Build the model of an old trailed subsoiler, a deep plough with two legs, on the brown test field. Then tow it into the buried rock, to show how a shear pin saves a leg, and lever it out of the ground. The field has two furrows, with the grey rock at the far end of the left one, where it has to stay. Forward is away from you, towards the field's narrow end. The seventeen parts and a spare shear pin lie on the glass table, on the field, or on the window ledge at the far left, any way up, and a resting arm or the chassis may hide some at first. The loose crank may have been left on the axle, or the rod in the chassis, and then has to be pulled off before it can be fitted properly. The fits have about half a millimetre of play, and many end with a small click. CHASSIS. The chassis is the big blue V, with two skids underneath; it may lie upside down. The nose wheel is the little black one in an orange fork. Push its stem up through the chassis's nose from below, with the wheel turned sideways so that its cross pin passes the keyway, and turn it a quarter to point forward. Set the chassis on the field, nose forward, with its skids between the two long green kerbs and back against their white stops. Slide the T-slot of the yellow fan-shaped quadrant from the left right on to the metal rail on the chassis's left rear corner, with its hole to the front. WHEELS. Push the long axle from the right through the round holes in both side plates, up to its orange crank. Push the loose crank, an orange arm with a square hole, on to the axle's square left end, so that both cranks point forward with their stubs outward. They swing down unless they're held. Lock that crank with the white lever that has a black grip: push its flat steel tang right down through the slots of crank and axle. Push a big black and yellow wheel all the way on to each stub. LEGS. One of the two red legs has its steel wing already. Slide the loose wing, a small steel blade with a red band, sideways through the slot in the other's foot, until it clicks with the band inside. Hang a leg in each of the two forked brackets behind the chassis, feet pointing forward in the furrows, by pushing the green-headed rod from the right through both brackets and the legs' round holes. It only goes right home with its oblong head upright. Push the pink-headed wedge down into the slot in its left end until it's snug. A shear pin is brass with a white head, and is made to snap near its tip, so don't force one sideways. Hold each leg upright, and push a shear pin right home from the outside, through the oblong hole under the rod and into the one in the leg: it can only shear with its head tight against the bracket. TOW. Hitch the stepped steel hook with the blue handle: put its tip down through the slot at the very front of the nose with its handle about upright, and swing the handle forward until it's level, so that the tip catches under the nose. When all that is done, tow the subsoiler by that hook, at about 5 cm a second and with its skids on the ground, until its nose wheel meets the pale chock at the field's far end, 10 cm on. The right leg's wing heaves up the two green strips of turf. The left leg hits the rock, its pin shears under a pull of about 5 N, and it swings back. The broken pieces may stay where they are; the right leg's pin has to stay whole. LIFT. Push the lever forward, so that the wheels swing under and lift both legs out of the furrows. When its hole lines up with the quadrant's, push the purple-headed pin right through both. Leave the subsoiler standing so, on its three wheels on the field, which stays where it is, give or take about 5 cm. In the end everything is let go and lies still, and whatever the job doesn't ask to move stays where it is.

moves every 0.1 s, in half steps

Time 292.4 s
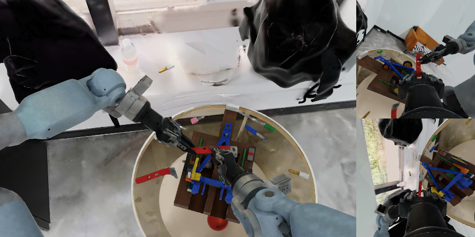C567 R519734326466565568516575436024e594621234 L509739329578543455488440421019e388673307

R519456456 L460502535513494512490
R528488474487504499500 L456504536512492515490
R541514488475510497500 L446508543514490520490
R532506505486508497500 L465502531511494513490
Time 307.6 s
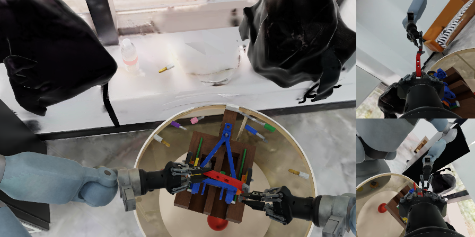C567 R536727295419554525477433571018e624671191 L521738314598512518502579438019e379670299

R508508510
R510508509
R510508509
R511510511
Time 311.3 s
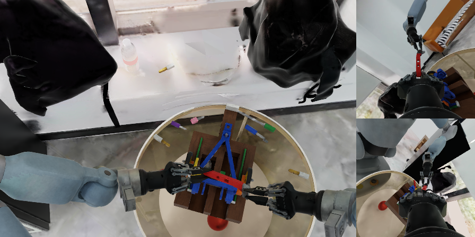C567 R539730298420554525477434571018e625672193 L521738314598512518502579438019e379670299

R497498499
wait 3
R500500500500498500514
R501500502500498500514
R501500502500498500512
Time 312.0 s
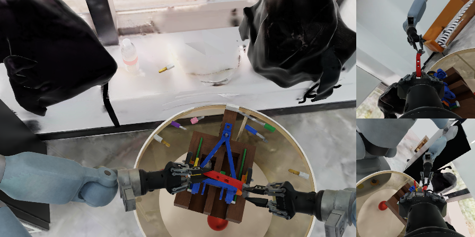C567 R539730298420554524476434571028e625672194 L521738314598512518502579438019e379670299

hold
hold
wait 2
R526486505496504501500
R552472507494508502500
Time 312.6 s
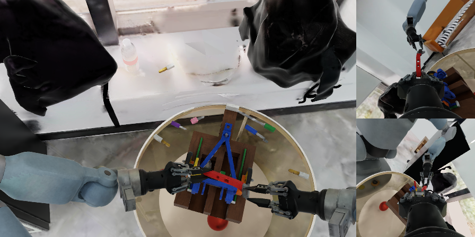C567 R542728298419554524478435573030e625671194 L521738314598512518502579438019e379670299

R556474510497508499500
R540504530494512500500
R529530547488518503500
R529546553486522501500
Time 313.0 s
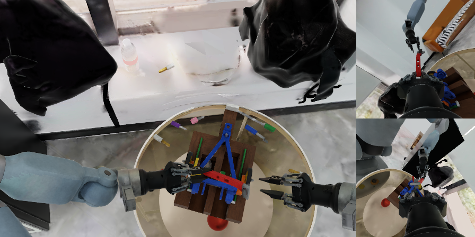C567 R550729305422555529486439578030e625671195 L521738314598512518502579438019e379670299

R521528531492514501500
R518528529492512501500
R524538544488518503500
R527546552484520502500
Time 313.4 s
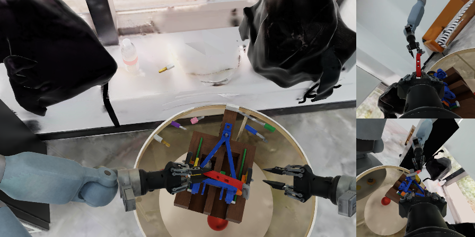C567 R555736313425557533496445584030e625672200 L521738314598512518502579438019e379670299

R519530531490512502500e500516522
R519528533492512501500e500516522
R525538546488518503500
R527544554486520501500
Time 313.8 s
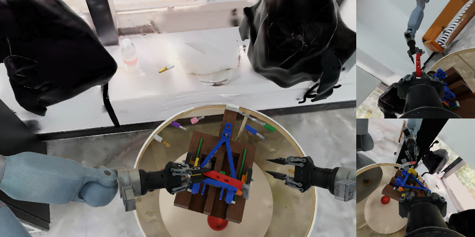C567 R559743322427558536506452588030e624674207 L521738314598512518502579438019e379670299

R519532531491512499500
R519530531492512501500
R524538544488518503500
R529548553486522501500
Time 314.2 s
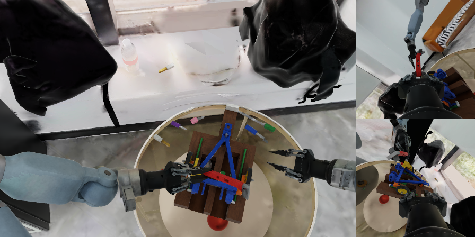C567 R563750330431561540516459590030e623675213 L521738314598512518502579438019e379670299

R521530531492514501500
R521530531492512501500
R526540544487518501500
R529548553486520501500
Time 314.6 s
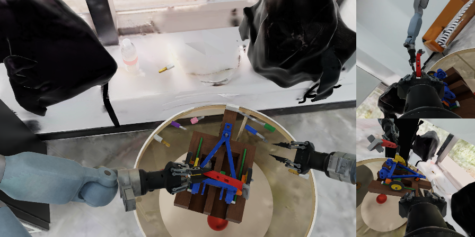C567 R567757338435563543527467590030e622677220 L521738314598512518502579438019e379670299

R519530531492512501500
R523532532491512499500
R526540544487518501500
R529546551486520501500
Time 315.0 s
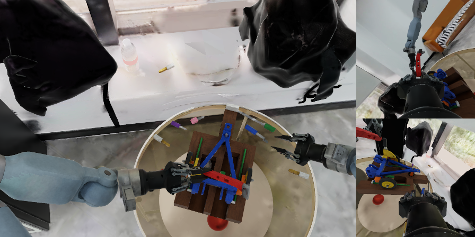C567 R571763346439566544537474589030e619680228 L521738314598512518502579438019e379670299

R521530531492512501500
R523530532492514501500
R528540543488518503500
R525544548486518501500e474510553
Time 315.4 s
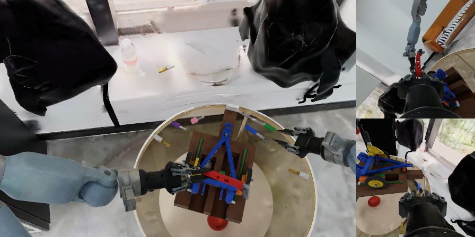C567 R575770354443568546547482586030e616683235 L521738314598512518502579438019e379670299

R521530532491514499500e480502538
R523524525493510498500
R521522526494510500500
R517524526494510500500
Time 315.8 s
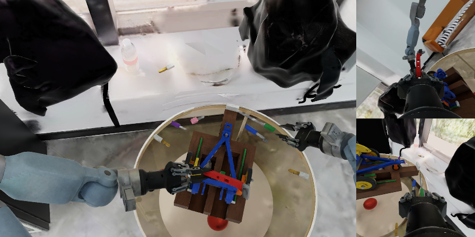C567 R579775360446571546553486583030e612684242 L521738314598512518502579438019e379670299

R514520518494508500500
R512516515496508500500
R510512513496506501500
R506510510496504501500e488494518
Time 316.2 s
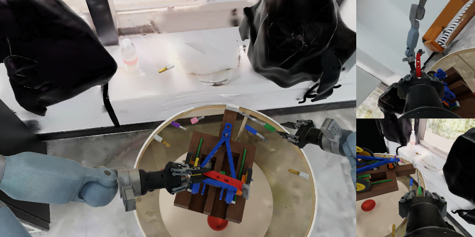C567 R580778363448572546557490581030e610686246 L521738314598512518502579438019e379670299

R506510510e489492517
R510510509497504497500
R510508509
R506506509498504501500
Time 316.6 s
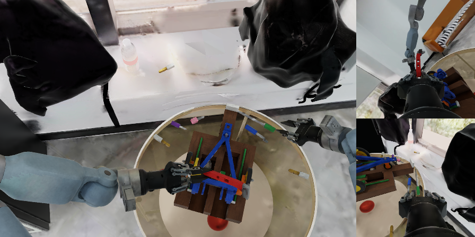C567 R581779365449573546559491580030e608685248 L521738314598512518502579438019e379670299

R503506503
R502506499
hold
hold
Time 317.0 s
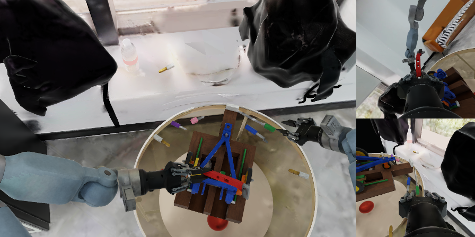C567 R582780365449573546560491580030e607686249 L521738314598512518502579438019e379670299

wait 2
R498506501
R496510501
R494512502
R495510504
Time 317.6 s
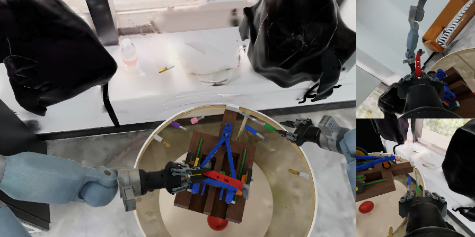C567 R581782365449573546560492580030e607687250 L521738314598512518502579438019e379670299

R496510506
R496510506
R495510504e492496512
R497510503e490494513
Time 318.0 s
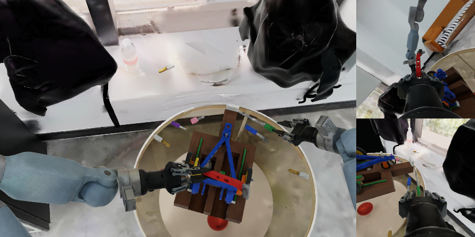C567 R579784366449572546560492580030e605688251 L521738314598512518502579438019e379670299

R500512504
R500510506
R498510505
R499512503
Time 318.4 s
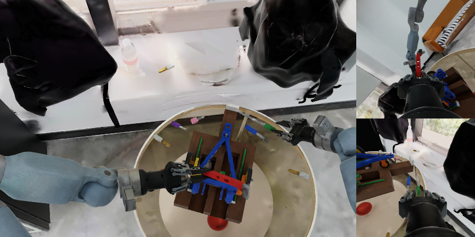C567 R579786367449573546560492580030e604688253 L521738314598512518502579438019e379670299

R497512503
R497512503
R497512503
R498512505e488498513
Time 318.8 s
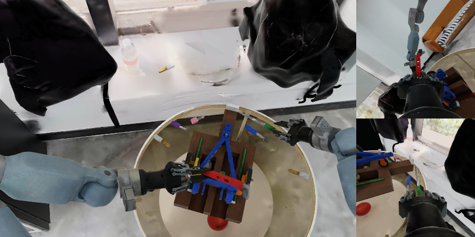C567 R578788368449572546560492580030e603689254 L521738314598512518502579438019e379670299

R498512505e489496515
R499512503
R502508506
R498510505
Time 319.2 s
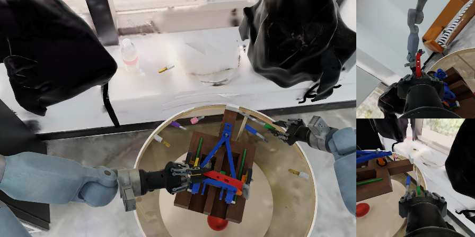C567 R577790369449573546560491580030e601690256 L521738314598512518502579438019e379670299

R497512503
R497512503
R501506502
hold
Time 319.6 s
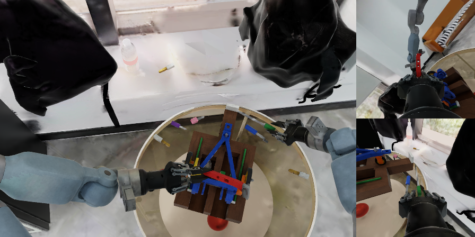C567 R576792369449573546560491580030e600691257 L521738314598512518502579438019e379670299

hold
hold
R500500500502498499470
R500500500502498499470
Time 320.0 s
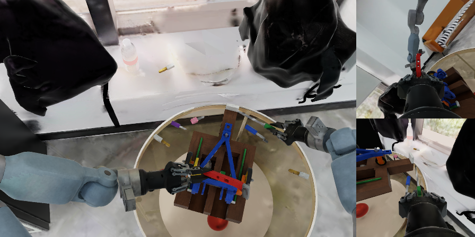C567 R576792370449572546559491580016e600691257 L521738314598512518502579438019e379670299

R502502499500500500481
R502502499500500500489
R502502499500500500489
R502502499500500500489
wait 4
R504460499 L502464489504504509490
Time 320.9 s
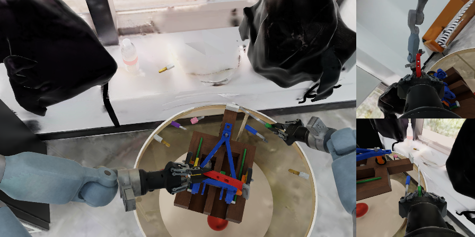C567 R576791369449572546559491580013e600690256 L521738313597515518499579438019e378669297

R507416497502498499490 L505428474507510517490
R517388500507494497490 L512404465509514518490
R521392494509492496490 L513416461510514520490
R519412484509492494490 L511446463511514517490e477498468
